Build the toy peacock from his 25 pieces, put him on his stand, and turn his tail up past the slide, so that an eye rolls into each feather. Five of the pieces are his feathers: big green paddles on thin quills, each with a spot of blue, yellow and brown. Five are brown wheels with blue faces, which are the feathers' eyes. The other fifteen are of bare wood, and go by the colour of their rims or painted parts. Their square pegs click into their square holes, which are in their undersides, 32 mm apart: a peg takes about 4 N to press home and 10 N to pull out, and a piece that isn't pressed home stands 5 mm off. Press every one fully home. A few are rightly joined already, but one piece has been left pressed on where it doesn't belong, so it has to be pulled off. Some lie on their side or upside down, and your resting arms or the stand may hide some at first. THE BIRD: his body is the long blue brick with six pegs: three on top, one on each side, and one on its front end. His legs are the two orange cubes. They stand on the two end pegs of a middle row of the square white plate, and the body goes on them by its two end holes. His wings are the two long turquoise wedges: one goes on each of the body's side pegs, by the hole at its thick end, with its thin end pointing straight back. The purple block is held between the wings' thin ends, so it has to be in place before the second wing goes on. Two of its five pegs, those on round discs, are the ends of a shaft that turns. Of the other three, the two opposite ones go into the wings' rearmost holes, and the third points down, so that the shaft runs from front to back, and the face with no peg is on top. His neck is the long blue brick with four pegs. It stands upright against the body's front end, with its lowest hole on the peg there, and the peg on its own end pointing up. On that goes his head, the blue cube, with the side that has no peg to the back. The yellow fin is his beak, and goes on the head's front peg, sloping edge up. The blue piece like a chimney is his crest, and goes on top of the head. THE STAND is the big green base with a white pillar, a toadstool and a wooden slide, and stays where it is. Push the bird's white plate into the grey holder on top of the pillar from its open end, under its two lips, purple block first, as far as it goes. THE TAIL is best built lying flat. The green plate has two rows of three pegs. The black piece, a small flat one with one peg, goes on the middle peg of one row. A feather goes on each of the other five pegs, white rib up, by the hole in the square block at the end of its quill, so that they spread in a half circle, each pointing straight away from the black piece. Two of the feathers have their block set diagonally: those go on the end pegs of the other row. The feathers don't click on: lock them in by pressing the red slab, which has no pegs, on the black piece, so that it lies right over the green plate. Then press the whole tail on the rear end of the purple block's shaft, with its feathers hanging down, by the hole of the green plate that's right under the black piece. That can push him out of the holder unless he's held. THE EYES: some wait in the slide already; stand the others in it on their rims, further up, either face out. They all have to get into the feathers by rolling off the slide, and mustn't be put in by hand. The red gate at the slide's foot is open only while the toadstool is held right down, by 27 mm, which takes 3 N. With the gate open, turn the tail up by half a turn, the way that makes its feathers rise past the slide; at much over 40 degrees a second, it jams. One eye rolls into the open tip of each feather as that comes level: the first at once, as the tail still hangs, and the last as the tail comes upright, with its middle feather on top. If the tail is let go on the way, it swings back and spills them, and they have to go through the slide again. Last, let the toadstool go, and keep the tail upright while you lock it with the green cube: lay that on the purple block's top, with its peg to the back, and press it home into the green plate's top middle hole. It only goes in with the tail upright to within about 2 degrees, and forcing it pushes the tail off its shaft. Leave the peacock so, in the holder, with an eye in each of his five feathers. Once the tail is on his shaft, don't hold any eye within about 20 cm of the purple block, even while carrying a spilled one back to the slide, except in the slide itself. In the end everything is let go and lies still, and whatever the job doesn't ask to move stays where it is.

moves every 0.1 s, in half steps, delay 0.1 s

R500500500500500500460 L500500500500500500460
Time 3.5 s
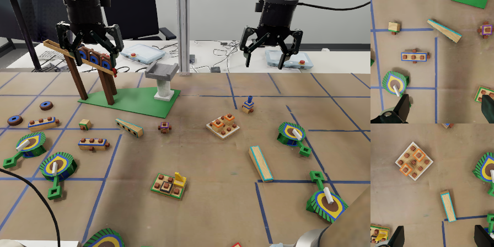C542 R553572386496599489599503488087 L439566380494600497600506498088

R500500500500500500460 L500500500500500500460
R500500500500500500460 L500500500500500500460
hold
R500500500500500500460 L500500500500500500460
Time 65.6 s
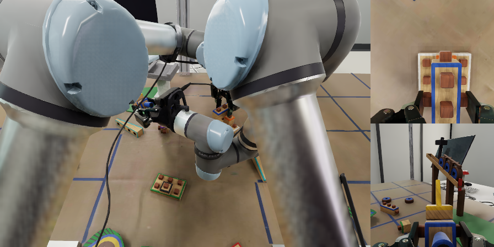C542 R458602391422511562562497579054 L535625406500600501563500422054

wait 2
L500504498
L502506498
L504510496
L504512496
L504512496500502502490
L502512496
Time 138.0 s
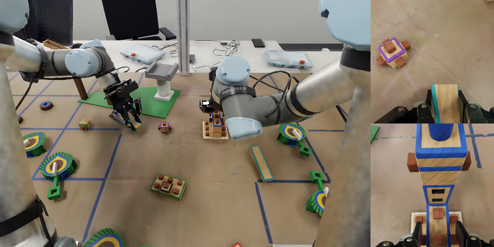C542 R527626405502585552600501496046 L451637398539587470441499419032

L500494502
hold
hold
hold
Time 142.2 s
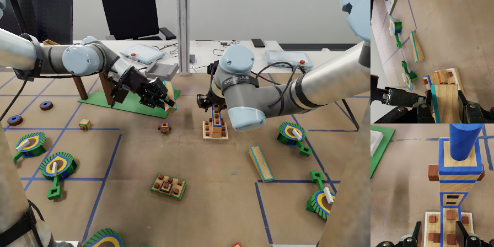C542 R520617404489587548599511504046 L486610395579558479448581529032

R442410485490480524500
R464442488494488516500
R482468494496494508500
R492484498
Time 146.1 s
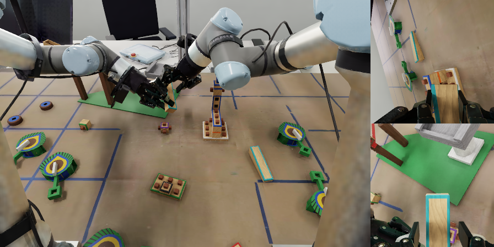C542 R483603412449581529585544529053 L486610395579558479448581529032

R494506502
R494506502
R494504502
R494504502
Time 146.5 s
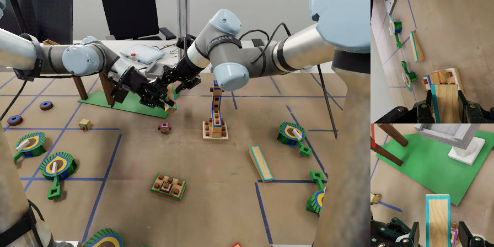C542 R482604412449581529585544529053 L486610395579558479448581529032

R494504504
R494504504
R494504504
R496504504
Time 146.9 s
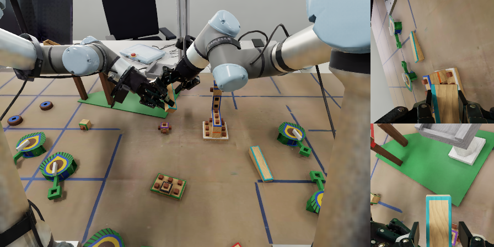C542 R482604412449581529585544529053 L486610395579558479448581529032

R496504502
R496504502500500502460
R498502502500500502460
R498500500500500502460
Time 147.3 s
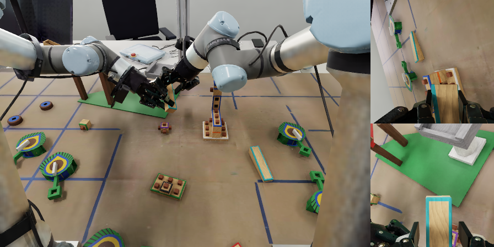C542 R481605412448581529585544529053 L486610395579558479448581529032

hold
R500500500500500500461
R500500500500500500468
R500500500500500500468
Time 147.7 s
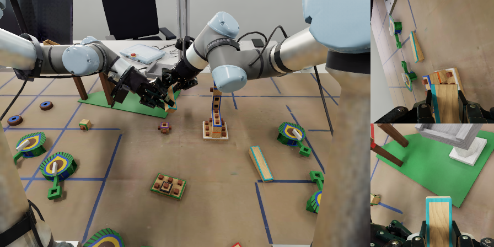C542 R481605413448580529585544529032 L486610395579558479448581529032

R500500500500500500468
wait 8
L500500500500500500514
L500500500500500500514
L500500500500500500514
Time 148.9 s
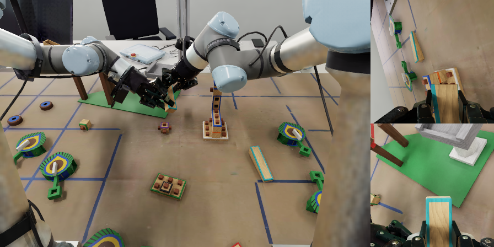C542 R481605413448580529585544529032 L486610395579558479448581529032

L500500500500500500514
L500500500500500500514
hold
hold
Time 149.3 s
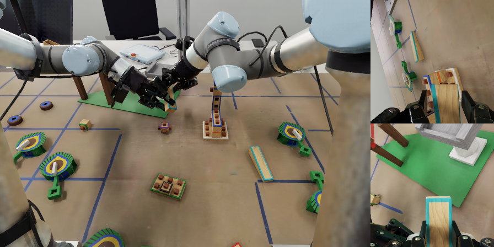C542 R481605413448580529585544529032 L486610395579558479448581529046

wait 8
L492494502
L484488504
L476482506
L470478508
L468474510
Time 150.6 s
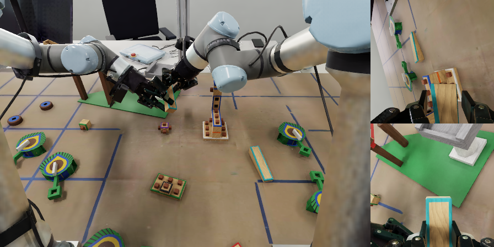C542 R481605413448580529585544529032 L484609395579558479448581529046

L468474510
L474478508
L482484506
L490490504
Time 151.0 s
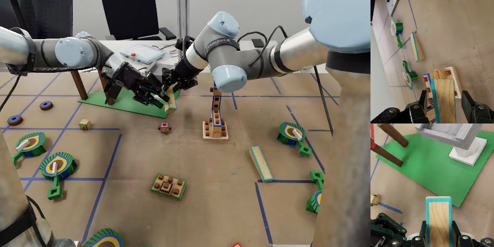C542 R481605413448580529585544529032 L480606396579558479448581529046

L494494502
L496496502
L498496500
hold
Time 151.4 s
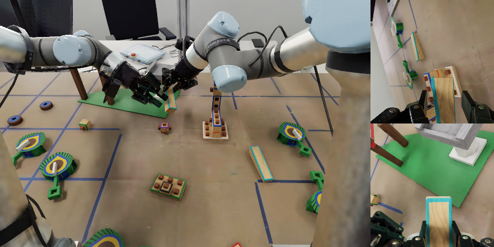C542 R481605413448580529585544529032 L480606396579558479448581529046

hold
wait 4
R526494494500498500490
R584480479500492500490
R638466460500486500490
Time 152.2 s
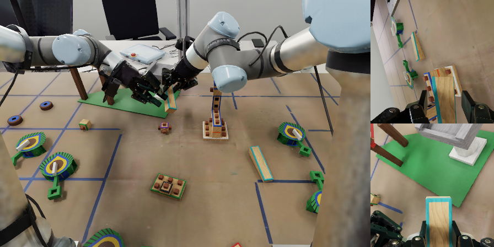C542 R485604412448580528584544530032 L480605396579558479448580529046

R650460454500486500490
R618468461500488502490
R578478471500492502490
R542486484
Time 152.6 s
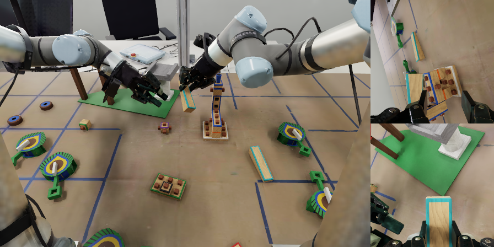C542 R499601407446580526583544534032 L480605396579558479448580529046

R520492492
R510496496
R504498498
hold
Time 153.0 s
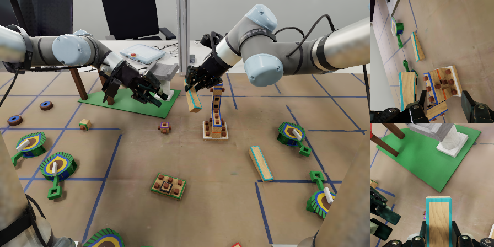C542 R501600406446580525582545535032 L480605396579558479448580529046

hold
L500506498498500504500
L502518494494500512500
L504538488490502526500
L504560482488502542500
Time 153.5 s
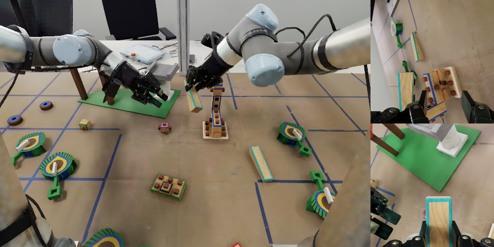C542 R501600406446580525582545535032 L480607396577560478446579528046

L502578482487500558500
L498592484487494572500
L492598494491488584500
L486596508497480590500
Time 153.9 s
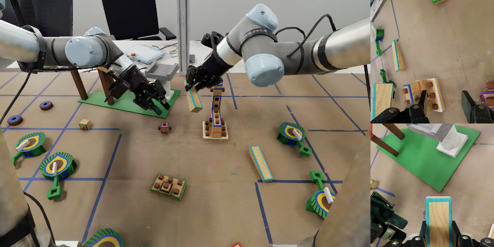C542 R501600406446580525582545535032 L480617393560576474428565523046

L484588522505472594500
L482574538515466592500
L485556548523462586500
L487538556529460576500
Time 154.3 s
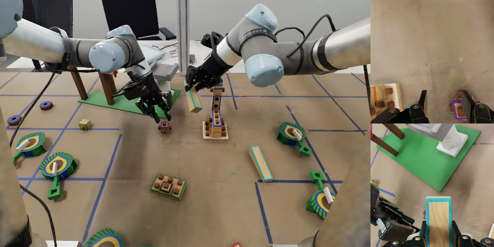C542 R501600406446580525582545535032 L478627396529594481406532515046

L493522556533462566500
L497508552531466552500
L498502540526474538500
L500498528518484524500
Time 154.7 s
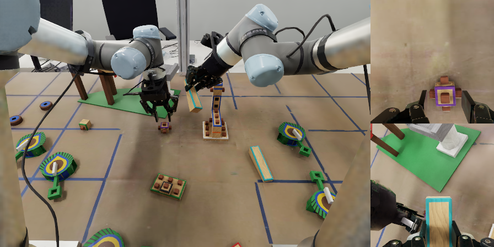C542 R501600406446580525582545535032 L477630402505600495400505502046

L500498518510490512500
L500498510506496506500
L500498506
L500498504
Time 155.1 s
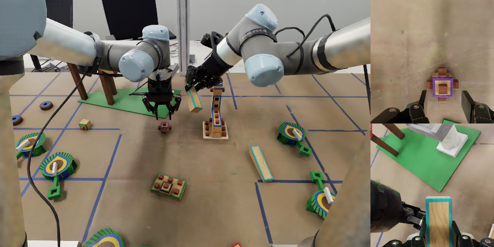C542 R501600406446580525582545535032 L477630404500600500400500499046

hold
hold
hold
hold
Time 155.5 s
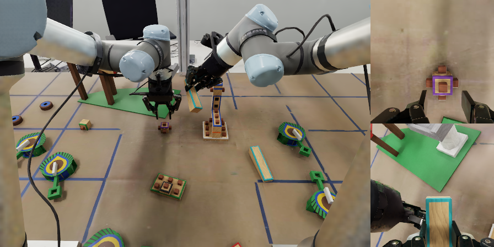C542 R501600406446580525582545535032 L477630404499600500400499499046

hold
L500510498500500500488
L500520498500500500488
L500530498500498500488
L500536498
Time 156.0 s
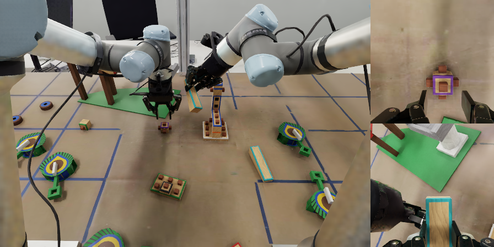C542 R501600406446580525582545535032 L478631404499600501400499499037

L500532498500498500493
L498530498
L498528498
L498524498
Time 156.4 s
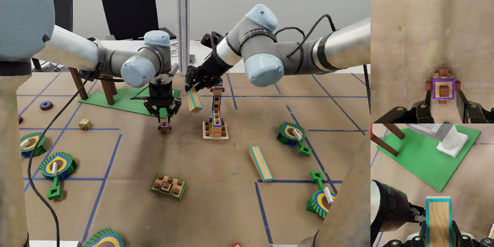C542 R501600406446580525582545535032 L478635404500600501400500498034

L498520498
L498514498500500500467
L500510498500500500467
L500506498498500500467
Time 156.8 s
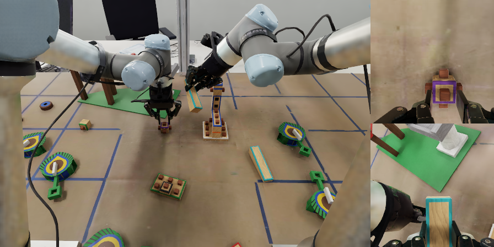C542 R501600406446580525582545535032 L477637404500600501400500498034

L500504498
L500504498498500500475
L500502498500500500487
L498502498500500500487
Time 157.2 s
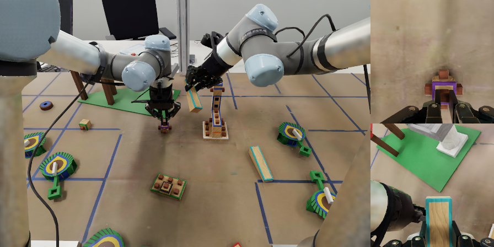C542 R501600406446580525582545535032 L477637404500600500400500498013

L498502498500500500487
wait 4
L500492498
L500482498
L500474498
L500464500
L500458504
L500456502
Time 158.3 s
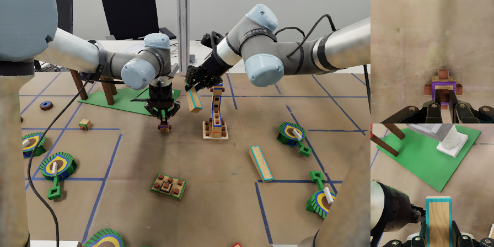C542 R501600406446580525582545535032 L477635404499600500400499498013

L500464502
L500474502
L500482502
L500488502
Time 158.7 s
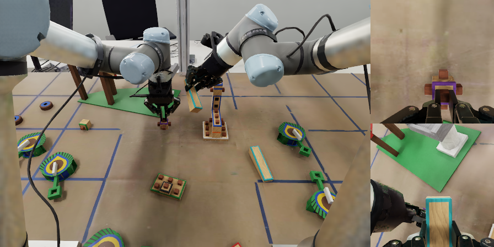C542 R501600406446580525582545535032 L477631404499600500400499498013

L500492502
L500496502
hold
hold
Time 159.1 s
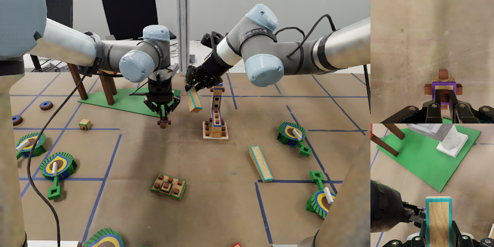C542 R501600406446580525582545535032 L477630404500600500400500498013

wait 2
R502482508498498504490
R504442526496494518490
R508400544494490530490
R511384550494490534490
R508404540496492528490
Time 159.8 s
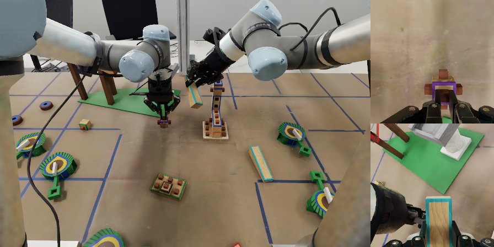C542 R502593409439576522578552536032 L477630404500600501400500498013

R506434528498494520490
R504460516500498510490
R502478508
R500488504
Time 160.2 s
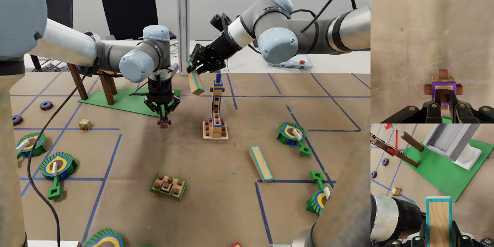C542 R503586412433571520573558537032 L477630404500600501400500498013

R500492502
R500496502
hold
hold
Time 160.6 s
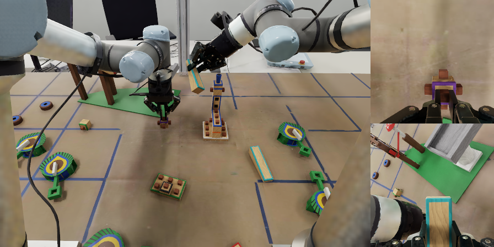C542 R503585413433571520572558537032 L477630404500600500400500498013

R492506522494494508490
R479514574486484528490
R471524626481476548490
R474528642481476554490
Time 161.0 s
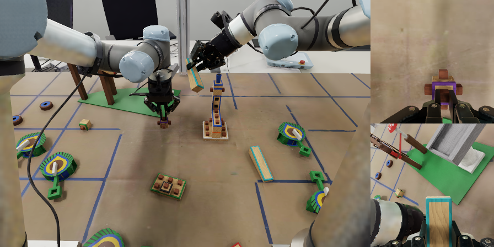C542 R500585420425565513565566538032 L477630404500600500400500498013

R481524616484482544490
R491518578490490530490
R494512544494494516490
R498508522496498508490
